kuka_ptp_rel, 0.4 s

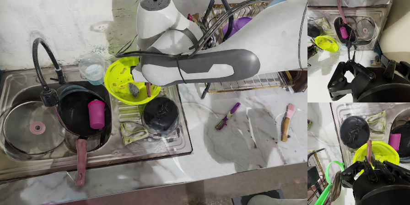R joints 8 24 28 -108 -16 129 49, 523 -34 159, 1 0 -100, 10 99 0, 18. L joints 1 -64 9 -161 2 127 5, 350 434 400, 49 -3 -87, 1 100 -3, 87. Camera 127 58 794, 43 -14 -89, -17 -98 7

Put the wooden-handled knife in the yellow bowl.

R: PTP_REL {A1 3.67, A2 9.10, A3 -2.33, A4 8.75, A5 -2.84, A6 0.26, A7 -1.87}
R: GRIP(0.0)
L: GRIP(87.5)
